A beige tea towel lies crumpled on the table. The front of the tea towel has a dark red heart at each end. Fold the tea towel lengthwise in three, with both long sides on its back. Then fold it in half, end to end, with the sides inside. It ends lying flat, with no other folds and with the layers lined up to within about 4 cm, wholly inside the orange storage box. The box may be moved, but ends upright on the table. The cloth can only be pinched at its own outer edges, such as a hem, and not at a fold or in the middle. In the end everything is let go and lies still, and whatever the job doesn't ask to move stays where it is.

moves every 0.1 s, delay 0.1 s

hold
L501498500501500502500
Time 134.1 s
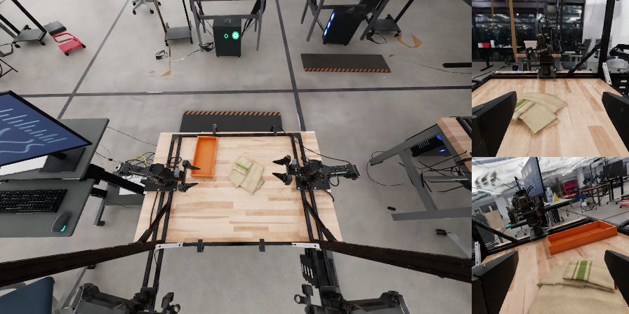C565 R549709330401500516516526595080 L445710317600498499499501400080

L501497501503500504500
L502494501504499505500
L503493501505499507500
L505491502505500508500
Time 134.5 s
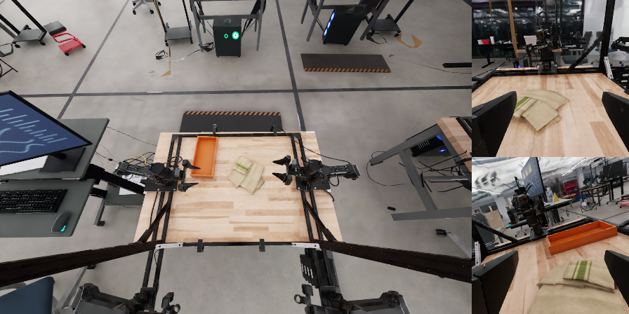C565 R549709330401500516516526595080 L445708317600505500500506400080

L506491503506500510500
L508491502507500512500
L511490502508500513500
L514489503508500514500
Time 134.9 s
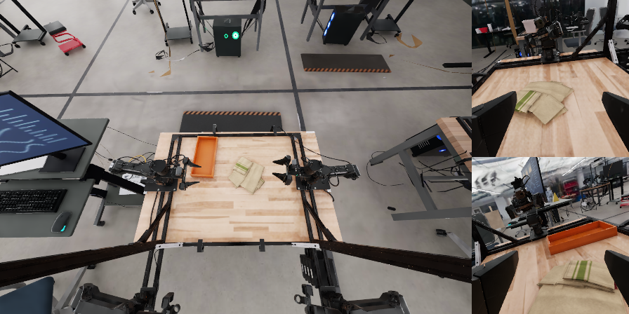C565 R549709330401500516516526595080 L448704318598519501498514401080

L517490503508500515500
L520493503508501516500
L523495504508502517500
L525497505508502518500
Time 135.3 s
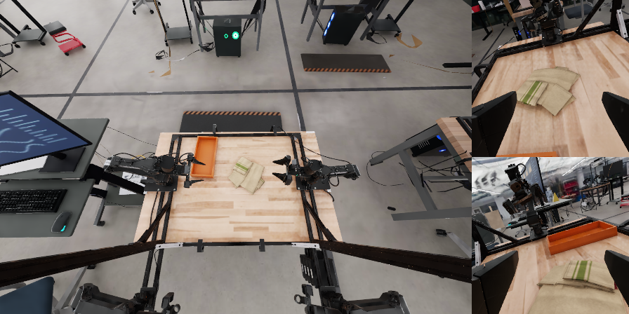C565 R549709330401500516516526595080 L456701320591542504492525404080

L528499506507502518500
L530504507506503519500
L531507509506503519500
L532511508505504519500
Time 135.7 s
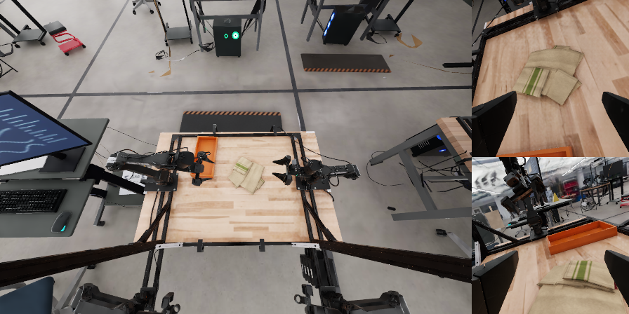C565 R549709330401500516516526595080 L466702323577563505482530406080

L533515510504504519500
L532519512503503518500
L530523512502504518500
L529525513501504518500
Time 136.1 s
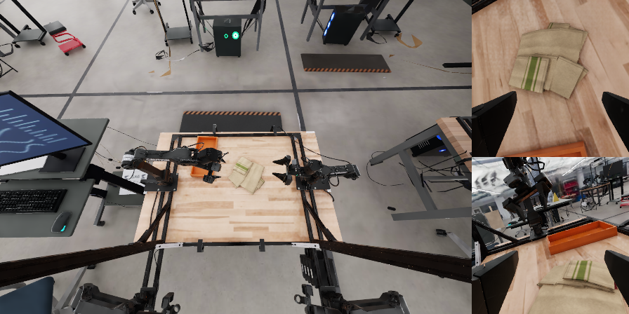C565 R549709330401500516516526595080 L480710328556583505468527409080

L527528513500504517500
L523530513500504516500
L520531513499504516500
L517532513498504515500
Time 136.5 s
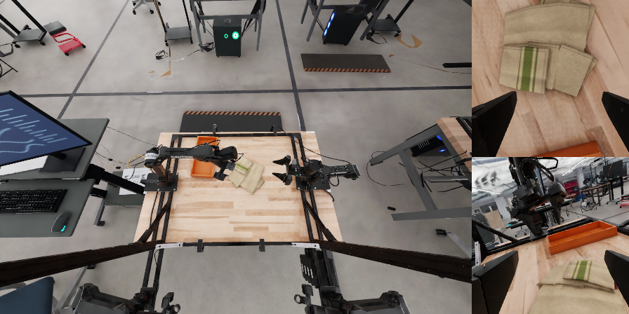C565 R549709330401500516516526595080 L490722333535594502457518411080

L515531512498503513500
L512530511498503512500
L508528510498503511500
L506525509497502509500
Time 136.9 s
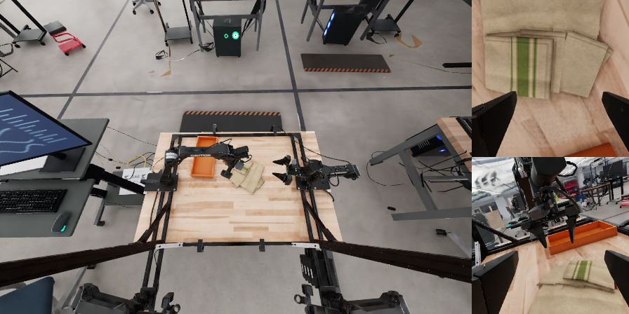C565 R549709330401500516516526595080 L494733337520598498452508413080

L504522507498502508500
L504518505498502506500
L502513504499501504500
L501508502
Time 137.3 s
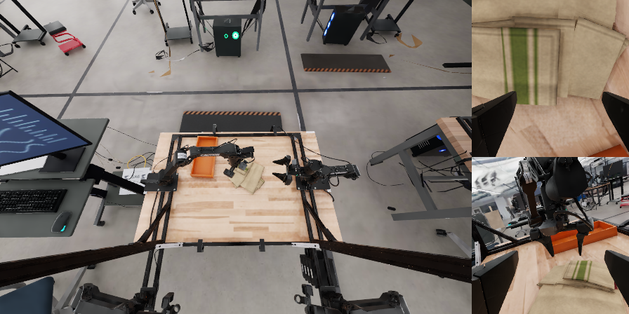C565 R549709330401500516516526595080 L496741340510599495449500414080

L500502501
hold
hold
hold
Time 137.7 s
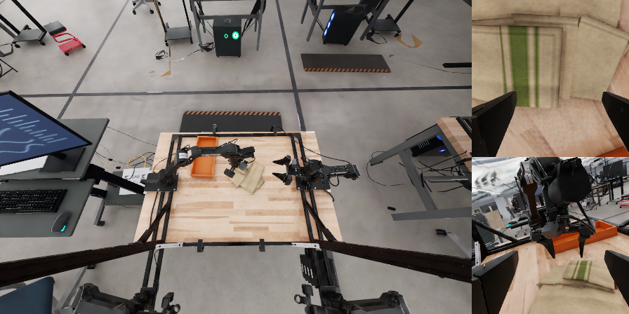C565 R549709330401500516516526595080 L496743340509599494449500414080

hold
L501502500499501501466
L502504499499502501466
L502504499500502501478
L502504499500501500477
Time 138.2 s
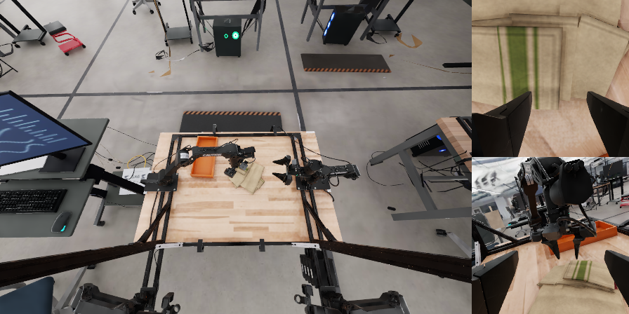C565 R549709330401500516516526595080 L496744340508599493448498415047

L502505500500501500480
L501505500500501500488
L501504500
L500504500
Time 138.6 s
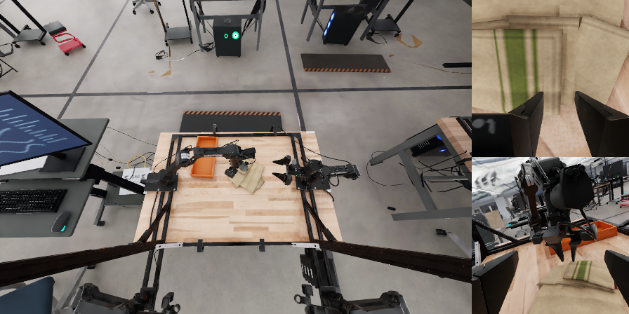C565 R549709330401500516516526595080 L497745340508600494446499416028

L500504500
L500505500
L500504500
L500505500
